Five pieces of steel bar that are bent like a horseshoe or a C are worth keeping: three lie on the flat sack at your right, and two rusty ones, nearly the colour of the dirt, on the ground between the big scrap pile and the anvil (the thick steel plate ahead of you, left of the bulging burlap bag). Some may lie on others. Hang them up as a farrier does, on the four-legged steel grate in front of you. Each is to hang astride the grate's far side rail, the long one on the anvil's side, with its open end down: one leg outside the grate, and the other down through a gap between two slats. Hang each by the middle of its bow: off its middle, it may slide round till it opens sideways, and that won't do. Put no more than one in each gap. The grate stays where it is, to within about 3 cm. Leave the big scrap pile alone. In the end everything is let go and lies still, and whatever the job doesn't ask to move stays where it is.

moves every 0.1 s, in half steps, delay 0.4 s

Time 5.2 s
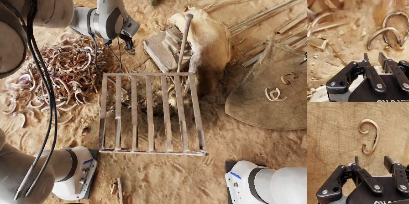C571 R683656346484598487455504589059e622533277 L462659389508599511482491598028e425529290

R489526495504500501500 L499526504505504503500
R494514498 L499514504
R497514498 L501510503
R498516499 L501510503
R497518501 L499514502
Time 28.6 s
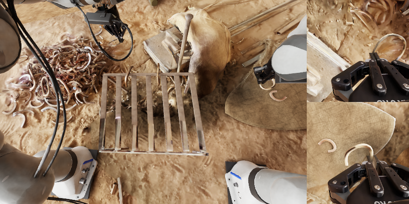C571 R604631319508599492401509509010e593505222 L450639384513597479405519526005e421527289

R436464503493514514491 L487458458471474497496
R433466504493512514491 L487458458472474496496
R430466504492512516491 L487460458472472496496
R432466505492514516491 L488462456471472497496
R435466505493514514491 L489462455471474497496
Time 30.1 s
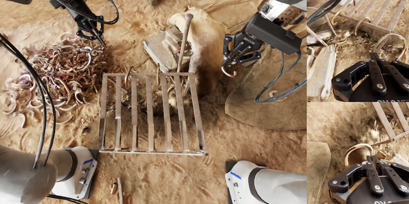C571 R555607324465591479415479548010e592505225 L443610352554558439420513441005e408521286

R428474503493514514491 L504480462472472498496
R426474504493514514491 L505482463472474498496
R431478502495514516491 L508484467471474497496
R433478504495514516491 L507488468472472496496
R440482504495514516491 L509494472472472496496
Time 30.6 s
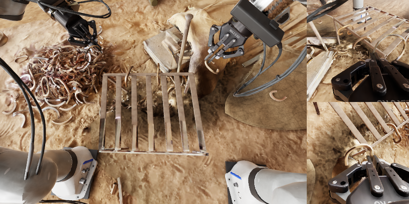C571 R538600326452585480425472560010e591505227 L442604342571541442438497422005e404517280

R443486503495512516491 L512496474471472497496
R448488502495514516491 L517500482475476498496
R451490501495514516491 L517504485479480498496
R456492497495512516491 L512502489488488499496
R458494498494512513491 L507500493494494501496
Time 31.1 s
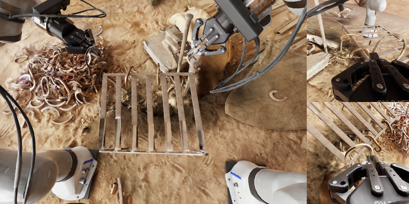C571 R523596328439577482437467571010e590505229 L444602335585524453458476412005e401514274

R462498499497508508491 L502500497
R465498498
R476498496 L502500497
R482500498
R482500498
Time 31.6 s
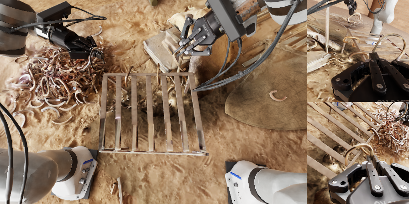C571 R513595328430570485449465579010e589505230 L447602333589519459467468411005e401513272

R481502497
R481502497
R485502497
R485502497
R487502498
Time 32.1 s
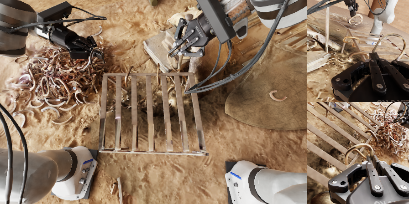C571 R509596328430570486449465579010e588505231 L447602333589519459467468411005e401513272

R489502498
R492500497
R493496496
R495494497
R495496497
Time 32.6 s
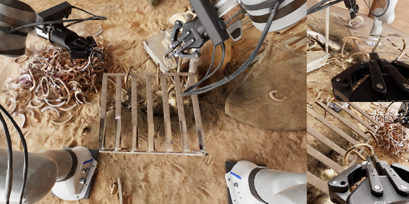C571 R507597328430570486449465579010e588506232 L447602333589519459467468411005e401512271

R495496497
R495496497
R498496496
hold
hold
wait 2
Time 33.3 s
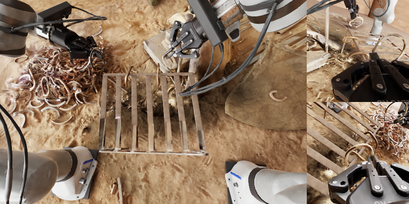C571 R506597328429569486449465579010e588506232 L447602333589520459467468411005e401512271

hold
R492504497 L507502497
R485510497 L514504493497498501496
R479522496501498498491 L521512490495494504496
R478532497502496497491 L525516490495490504496
R485534497 L519522493498492503496
R492532502503498499491 L514526497
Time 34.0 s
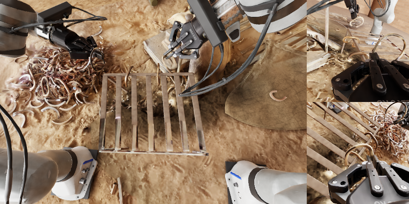C571 R505597327429569486449464579010e587506233 L448603332589520459467467412005e401512271

R504532505 L506532502
R510534507 L504538505
R513534509 L504540505
R515532510 L504536505
R515532510 L504536505
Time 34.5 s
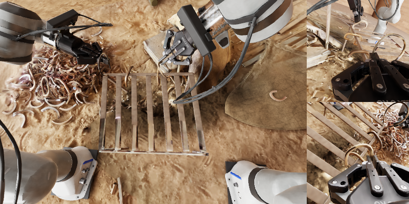C571 R502605326430570485447464577010e586506236 L452608330590521463472464411005e402512270

R516532508 L503536507
R514528507 L503538507
R513526506 L504536505
R511522505 L502534504
R513522506 L502532504
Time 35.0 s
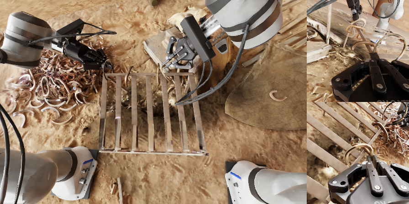C571 R505614328430570485447464577010e586507241 L452618330590521463472464411005e403515276

R511518505 L501530506
R507516504 L503526507
R503508502 L501516506
R503504502 L501512506
R503506502 L502512504
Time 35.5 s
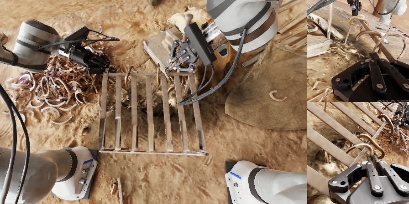C571 R509619329430570485447464577010e586508244 L453627330590521463472464411005e404518282

R503506502 L502516504
R503506502 L502516504
R503506502 L501514506
R503506502 L501510506
R503506502 L502508504
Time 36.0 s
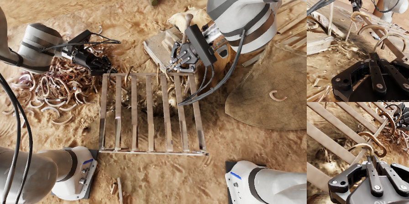C571 R509620329430570485447464577010e586508244 L453631331590521463472464411005e405521285

R503506502 L501504503
R503506502 L501502503
R503506502
R503506502
R503506502
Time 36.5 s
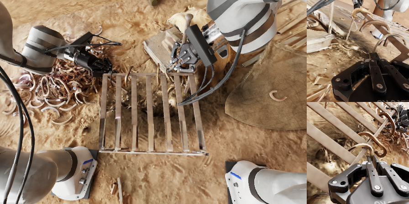C571 R509620329430570485447464577010e586508244 L453633331590521463472464411005e405522287

R503506502
R503506502
R503506502
R503506502
R503506502
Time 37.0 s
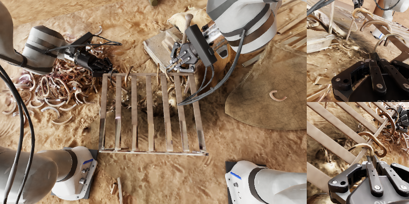C571 R509620329430570485447464577010e586509245 L453633331591521463472464411004e405522287

R503506502
R503506502
R503506502
R503504502501500498514 L500500500497500501514
R505504503501500498511 L500500500497500501511
R507500504501500498511 L496498502500500500510
R501488498 L493498503
R514472500 L478492507
R525460502 L467488510
R545458501498500496500 L453470517
R553466499499502494500 L450456517
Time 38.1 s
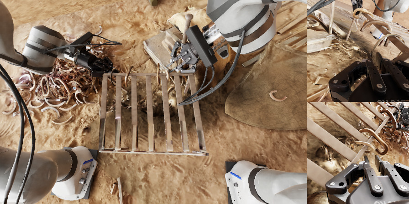C571 R510621330430570486447463576020e586508244 L453633332591521463472464411015e404522287

R538480497 L466462511
R543486493500502493500 L474474507
R555492493500502486500 L477488506
R575492495500506481500 L470494509
R573492491501506484500 L469498511
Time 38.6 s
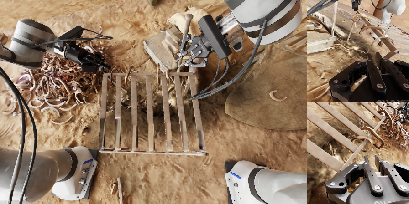C571 R520614331432572487447465577020e588507239 L443625336591521463472464411015e401522287

R567502489501504484500 L476508508
R568504492501504484500 L480510508
R569506493501506484500 L479504506
R570506491501506484500 L481500504
R570508489502506482500 L486498503
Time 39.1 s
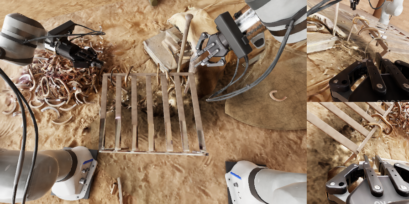C571 R537614330442581490446471579020e590505232 L437624338591521463472464411015e399522287

R568510492500506481500 L492500502
R568510492501506484500
R568512492501504484500
R570514491501504484500
R566514491502506482500
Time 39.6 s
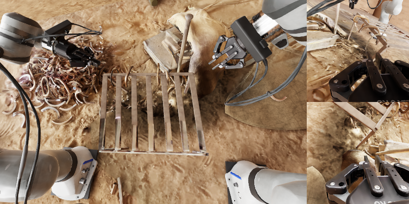C571 R555617329454589493446478581020e592505227 L433624340591521463472464411015e398524289

R568514492502506482500
R569516490502506482500
R568516492501506484500
R568518492501506484500
R568518492501506484500
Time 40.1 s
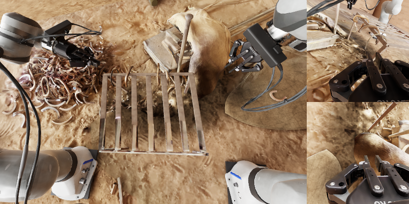C571 R573621328467594496447485583020e592505224 L433625340591521463472464411015e398524289

R566518491502506482500
R567520494502506482500
R565520493502506482500
R567522494501506484500
R567524494501506484500
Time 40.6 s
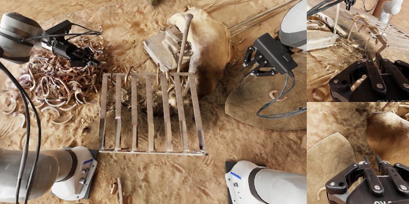C571 R591627326481598498449492586020e593505223 L433625340591521463472464411015e398524289

R567524494502506482500
R565524495502506482500
R565526495502506482500
R565528495502506482500
R563528496502506482500
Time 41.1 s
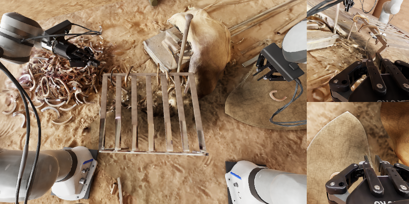C571 R608633324495600500452498588020e594505225 L433625340591521463472464411015e398524289

R558526495502506482500
R553522497502506482500
R550522497502506482500
R543520497502506482500
R540520500502506482500
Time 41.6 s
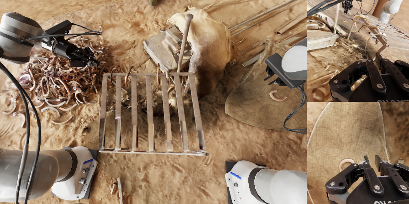C571 R624641322510599501456504590020e596505230 L433625340591521463472464411015e398524289

R533520500502506482500
R533518500502506482500
R531516501502506482500
R528514502502506482500
R515506503502504489500
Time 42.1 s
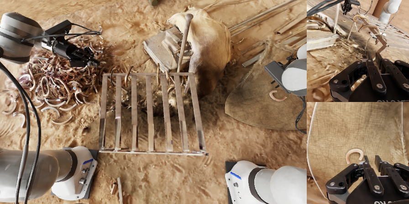C571 R635647321525597501461509592020e599506236 L433625340591521463472464411015e398524289

R512504503502504489500
R515504503502504489500
R516508501502504487500
R512508503502504489500
R512504503502504489500
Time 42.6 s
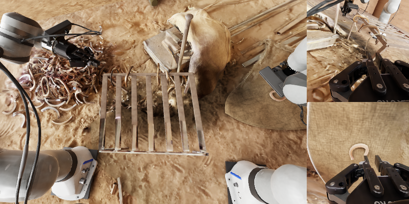C571 R640650321535594501466512593020e601507241 L433625340591521463472464411015e398524289

R511504502501504491500
R508504503
R507502504
R505500503
R505498503
